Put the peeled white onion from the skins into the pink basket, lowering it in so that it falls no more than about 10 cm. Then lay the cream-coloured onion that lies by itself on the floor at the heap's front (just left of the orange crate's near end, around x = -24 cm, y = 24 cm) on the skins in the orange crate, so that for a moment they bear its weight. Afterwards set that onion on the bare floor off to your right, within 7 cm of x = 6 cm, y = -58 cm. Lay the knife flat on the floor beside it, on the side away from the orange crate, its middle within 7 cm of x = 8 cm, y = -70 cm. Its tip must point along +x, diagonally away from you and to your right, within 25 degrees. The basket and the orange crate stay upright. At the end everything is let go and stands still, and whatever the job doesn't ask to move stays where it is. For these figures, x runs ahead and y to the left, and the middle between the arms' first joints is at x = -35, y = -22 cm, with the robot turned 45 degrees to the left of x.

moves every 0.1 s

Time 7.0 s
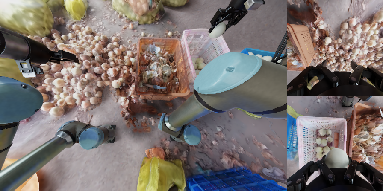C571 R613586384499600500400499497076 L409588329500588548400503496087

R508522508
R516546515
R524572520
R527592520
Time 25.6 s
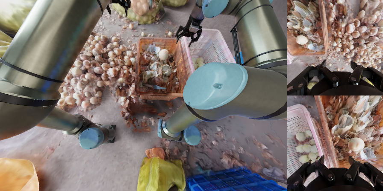C571 R574614393500600500405500531088 L468573399502592540400500506087

R429518498499514500500
R437516496499512500500
R449514495500510500500
R461511495500508500500
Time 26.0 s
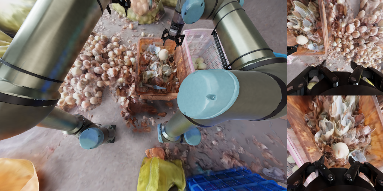C571 R552620392500600500411500545088 L468573399502592540400500506087

R476508497500505500500
R489503499
R497502500
R500502500
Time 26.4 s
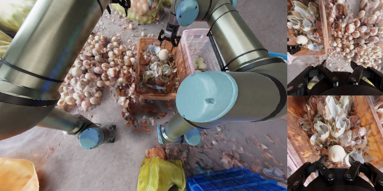C571 R547621391500600500412500548088 L468573399502592540400500506087

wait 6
R500506500
R499512501
R499517501
R499517501
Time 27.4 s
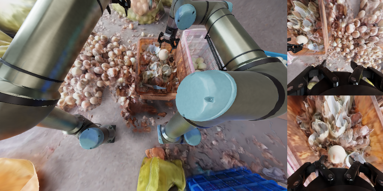C571 R547624391500600500412500548088 L468573399502592540400500506087

R499516500
R498516501
R498516501
R498517501
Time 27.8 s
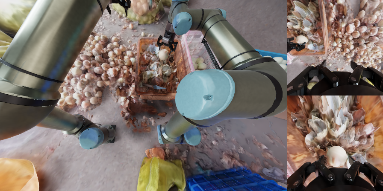C571 R547631392500600500412500548088 L468573399502592540400500506087

R499511500
R499510500
R500510500
R500513500
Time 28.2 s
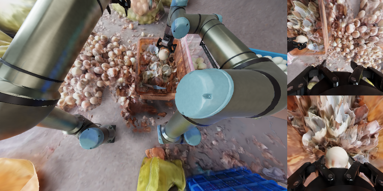C571 R547635392500600500412500548088 L468573399502592540400500506087

R500511500
R500509500
R500508500
R500506500
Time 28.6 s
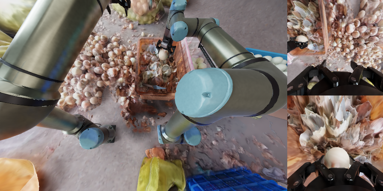C571 R547638392500600500412500548088 L468573399502592540400500506087

R500504500
R500502500500500500477
R500501500500500500477
R500500500500500500479
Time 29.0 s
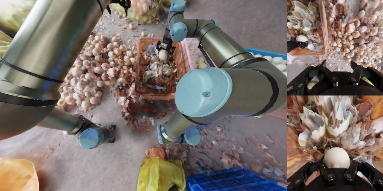C571 R547639392500600500412500548080 L468573399502592540400500506087

R500500500499500500486
R500500500499500500486
R500500500500500500486
hold
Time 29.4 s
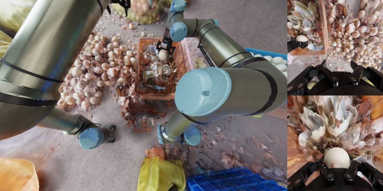C571 R547639392500600500412500548080 L468573399502592540400500506087

hold
hold
hold
R500490499
R500481499
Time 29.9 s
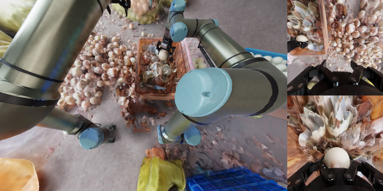C571 R547638391500600500412500548080 L468573399502592540400500506087

R506462492
R512450486500499500490
R523447473500498500490
R529454466500497500490
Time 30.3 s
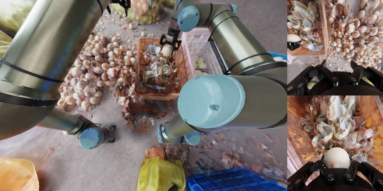C571 R552622385500600499411500546080 L468573399502592540400500506087

R534461458501496500490
R535462457501496500490
R536463456500496500490
R536463457500497500490
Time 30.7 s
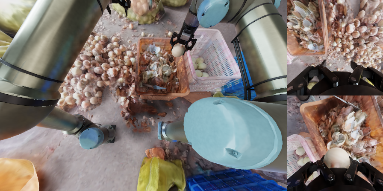C571 R564609369500600499409500542080 L468573399502592540400500506087

R535464457500496500490
R535464457500496500490
R535463456500496500490
R535464456500497500490
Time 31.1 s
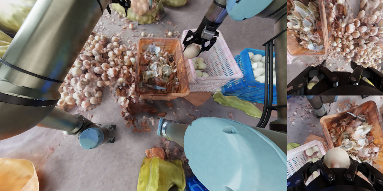C571 R577596353500600499407500538080 L468573399502592540400500506087

R535463456501497500490
R535463457501496500490
R533465460501496500490
R530468464500497500490
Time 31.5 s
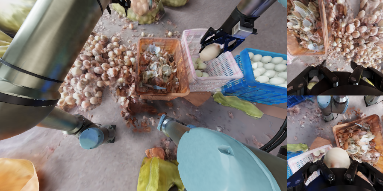C571 R589584338500600500406500533080 L468573399502592540400500506087

R518481478
R507491491
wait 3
R504502500
R514509499500502500490
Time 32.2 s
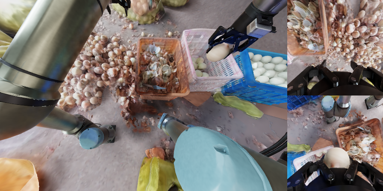C571 R592580334500600499405500533080 L468573399502592540400500506087

R530521496500505500490
R546533491500509500490
R559545484499511500490
R569554475499513500490
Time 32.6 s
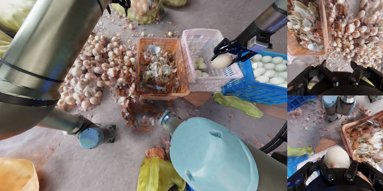C571 R609593330499600499410500543080 L468573399502592540400500506087

R574563464498515500490
R575570451499517500490
R570576440498518501490
R563579429499519501490
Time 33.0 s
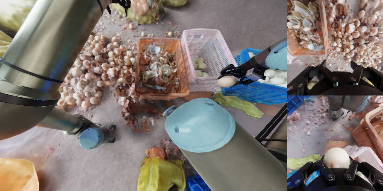C571 R635619312498600497421500561080 L468573399502592540400500506087

R552581421498520502490
R539581415499520501490
R524580415499519502490
R510577418499518501490
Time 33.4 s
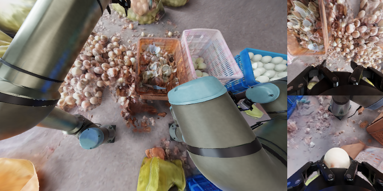C571 R648645285496600496436500577080 L468573399502592540400500506087

R498572425499517502490
R488565434500517501490
R482557444500515502490
R479548456500513501490
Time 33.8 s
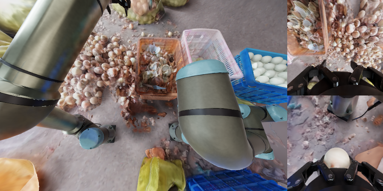C571 R644672259493600497455499589080 L468573399502592540400500506087

R480539466500510501490
R483529477500508501490
R489517487500505501490
R495507495
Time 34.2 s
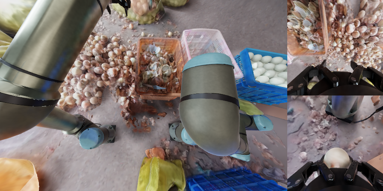C571 R638682251491600498464499593080 L468573399502592540400500506087

R499502498
hold
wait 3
R500505500
R500510500
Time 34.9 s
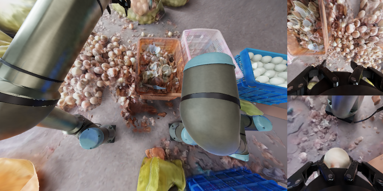C571 R638683251491600498464499593080 L468573399502592540400500506087

R499513500
R499511500
R500508500
R500506500
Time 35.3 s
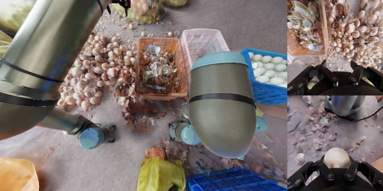C571 R638686251491600498464499593080 L468573399502592540400500506087

R500504500
R500503500
R500501500500500499514
R500501500501500499508
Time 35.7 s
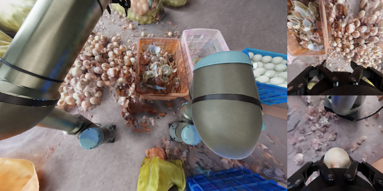C571 R638687251492600498464499593083 L468573399502592540400500506087

R500500500501500500508
hold
hold
hold
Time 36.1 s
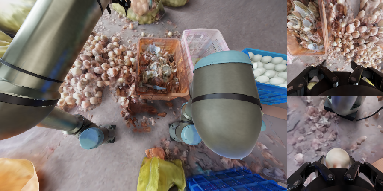C571 R638687250491600499464498593088 L468573399502592540400500506087

R500491500
R501483500
R501462501
R500449502
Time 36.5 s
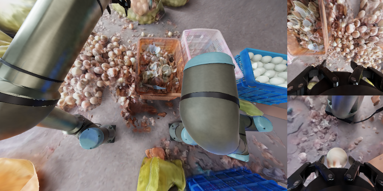C571 R638679251491600499464498593088 L468573399502592540400500506087

R489441512500497499494
R478446520500495498494
R468452529500492498488
R465455530501492498493
